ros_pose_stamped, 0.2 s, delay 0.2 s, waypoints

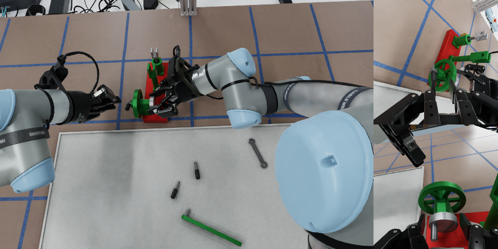R 573 119 69, -4 83 -55, 99 -5 -15, 61. L 542 215 138, 47 -45 -76, 31 -73 62, 26. Camera 176 -4 792, 41 2 -91, -2 -100 -4
right_pose: {position: {x: 0.5728, y: 0.1189, z: 0.0689}, orientation: {x: -0.662, y: -0.581, z: -0.295, w: 0.370}}
right_gripper: {position: 0.0606}
left_pose: {position: {x: 0.5419, y: 0.2155, z: 0.1381}, orientation: {x: 0.911, y: 0.227, z: 0.184, w: 0.293}}
left_gripper: {position: 0.0255}

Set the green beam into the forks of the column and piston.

right_pose: {position: {x: 0.5724, y: 0.1039, z: 0.0839}, orientation: {x: -0.663, y: -0.583, z: -0.298, w: 0.362}}
right_gripper: {position: 0.0603}
left_pose: {position: {x: 0.5423, y: 0.2152, z: 0.1373}, orientation: {x: 0.912, y: 0.227, z: 0.180, w: 0.290}}
left_gripper: {position: 0.0253}
